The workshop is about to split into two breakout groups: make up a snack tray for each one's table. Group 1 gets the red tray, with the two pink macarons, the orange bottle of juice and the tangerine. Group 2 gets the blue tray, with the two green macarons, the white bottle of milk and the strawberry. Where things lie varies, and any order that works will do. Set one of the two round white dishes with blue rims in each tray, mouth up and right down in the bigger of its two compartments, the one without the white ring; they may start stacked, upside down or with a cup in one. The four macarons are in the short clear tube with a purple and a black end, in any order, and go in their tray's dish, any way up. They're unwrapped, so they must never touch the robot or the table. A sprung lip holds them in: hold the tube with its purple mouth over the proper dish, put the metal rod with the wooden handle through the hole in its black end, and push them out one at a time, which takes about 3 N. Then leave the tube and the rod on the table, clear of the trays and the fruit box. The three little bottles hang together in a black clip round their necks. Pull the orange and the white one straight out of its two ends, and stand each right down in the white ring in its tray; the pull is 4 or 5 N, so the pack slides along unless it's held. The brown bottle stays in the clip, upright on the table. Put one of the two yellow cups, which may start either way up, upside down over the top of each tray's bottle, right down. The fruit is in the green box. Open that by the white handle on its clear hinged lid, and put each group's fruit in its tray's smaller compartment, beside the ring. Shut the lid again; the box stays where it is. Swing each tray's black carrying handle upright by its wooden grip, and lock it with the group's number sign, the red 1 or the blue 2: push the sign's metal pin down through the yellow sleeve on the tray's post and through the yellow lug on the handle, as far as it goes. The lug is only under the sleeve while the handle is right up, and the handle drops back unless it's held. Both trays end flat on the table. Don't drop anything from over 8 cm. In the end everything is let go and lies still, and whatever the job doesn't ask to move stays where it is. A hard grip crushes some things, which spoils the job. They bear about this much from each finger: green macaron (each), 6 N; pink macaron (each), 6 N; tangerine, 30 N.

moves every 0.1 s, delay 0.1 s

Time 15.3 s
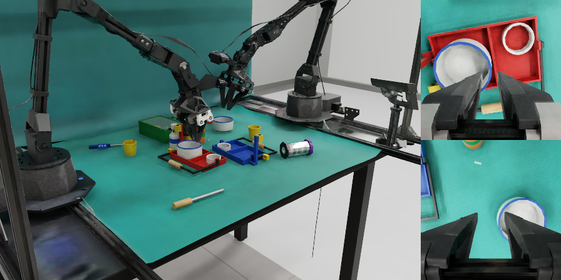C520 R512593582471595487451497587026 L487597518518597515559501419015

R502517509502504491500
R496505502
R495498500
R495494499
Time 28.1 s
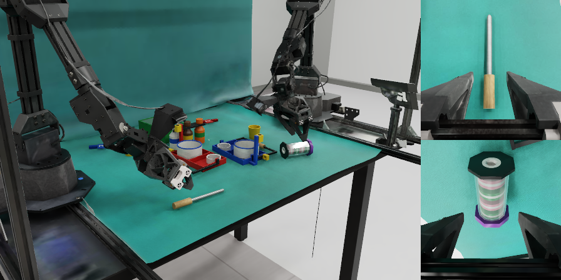C520 R562599531529595509465502594060 L483601454556568547564500423035

L495505502
L497503501
L498502500
hold
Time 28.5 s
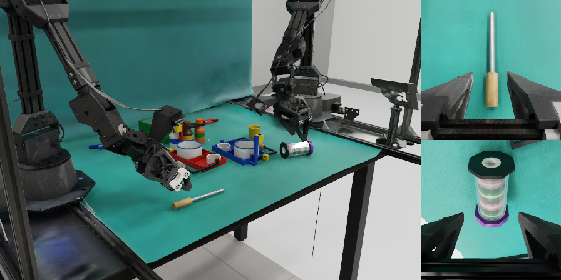C520 R562599531529595509465502594060 L482602454555569547564501423035

hold
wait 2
R501510502 L498512500501500501500
R502521504502499499500 L496526500501500503500
R502526503 L497528499
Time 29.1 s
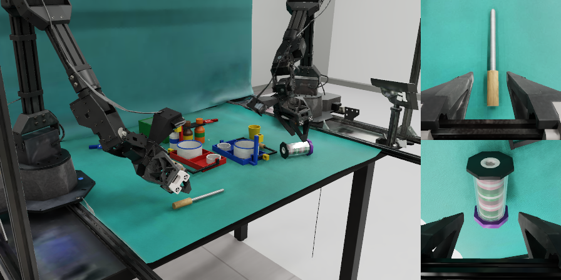C520 R562600531529595509465501594060 L481605454555569548564502424035

R502527502501499500500 L499524498
R501522499 L501517497500501499500
R500518498498499501500 L503512497499501497500
R500511499 L503507498
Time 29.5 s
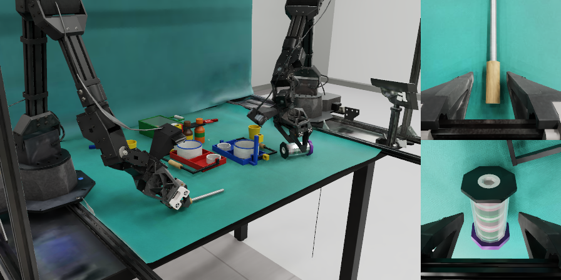C520 R563608531528595510465501594060 L481613453554569548565502424035

R500507500 L500503500
R500504501
R501503501 L499500501
R501503501 L498500501
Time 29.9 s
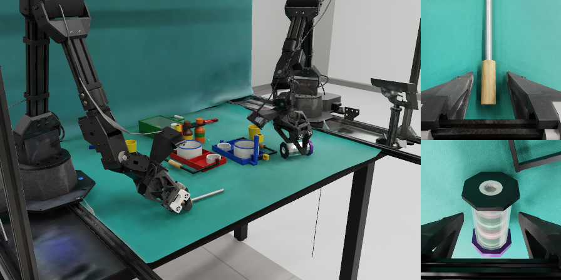C520 R563610531528596509465502594060 L482614453556569547564500423036

R501503501 L498500501
R500502501
hold
hold
hold
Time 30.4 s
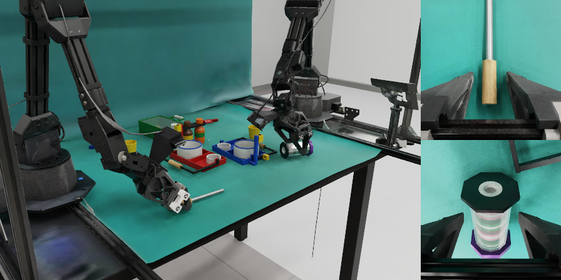C520 R563610531528596509464502593060 L482614453556568547564501423036

R500500500500500499467 L500500501500500500472
R500500500500500500467 L500500501500500500472
R499500500500500500480 L500500500500500500484
R499500500500501500490 L501500500500500500494
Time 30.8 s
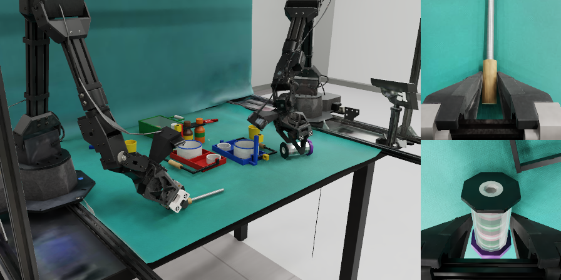C520 R563610531528596509464502593038 L481614453556568547564501423014

R499500500500501500490 L501500500500500500494
R499500500500500500490 L501500500500500500494
L512476494496500496490
L523453488493500492490
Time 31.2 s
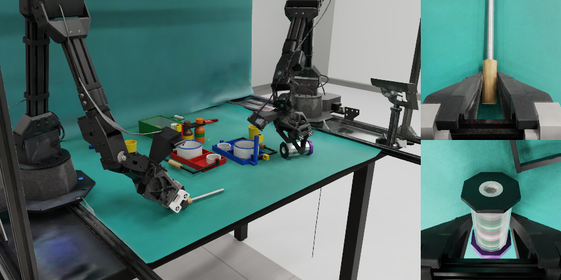C520 R563610531528596509464502593038 L481613453555569547564501423014

L541449484482499487490
L552457484473497485490
L560460490467497484490
L564456493465498483490
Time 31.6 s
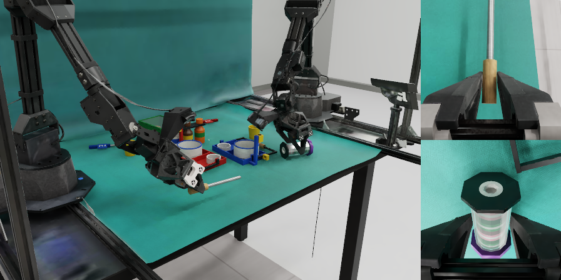C520 R563610531528596509464502593038 L493601447563571532564476427014

L562447500465500483490
L558440506467502484490
L549433516470503486490
L541430523472503489490
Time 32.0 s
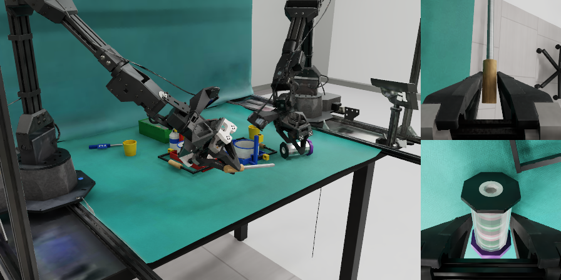C520 R563610531528596509464502593038 L514585447575566499557434451014

R495474489495500502490 L527429533475503493490
R491449477491500504490 L515431540479504496490
R483437480496499508490 L500437548483503500490
R479440490505498510490 L489441551485502503490
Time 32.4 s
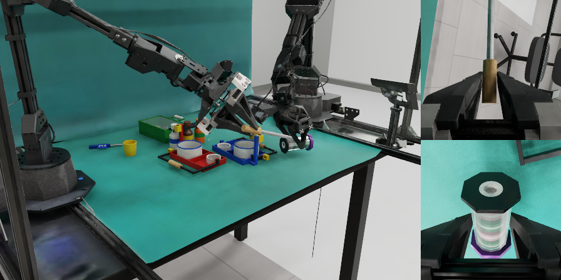C520 R561603529527596507463503593038 L520568458576562479556422472014

R467453501514498517490 L477448552488499507490
R457461504518498524490 L469453553491497510490
R451468503519499529490 L461458551493496512490
R449471501519501531490 L456462549494494514490
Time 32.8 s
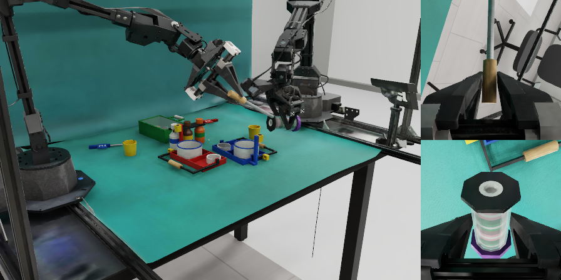C520 R547587530502596528465474590038 L510553477566569469569429489014

R450476497516503534490 L452468544494492515490
R451479494514504535490 L449473541495490516490
R453486489511503537490 L457480530496492513490
R454490485509502538490 L466483522497493510490
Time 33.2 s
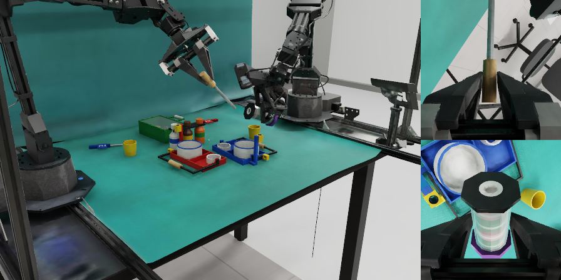C520 R533582530473584546483448584038 L495548490553578468583444502014

R458494482506500539490 L483486512499497504490
R461497480505498539490 L494486506
R472508483501497530490 L501486503502500497490
R482517485498496521490 L502487502502499497490
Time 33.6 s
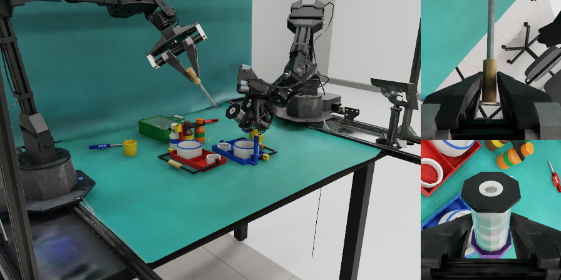C520 R520584526442561554508438578038 L488548494548582468587452507014

R490514488496497513490 L503487503502499497490
R496508490496498507490 L503487502502500497490
R499500493497499504490 L505499504500500499490
R499495494497499504490 L506512505498500501490
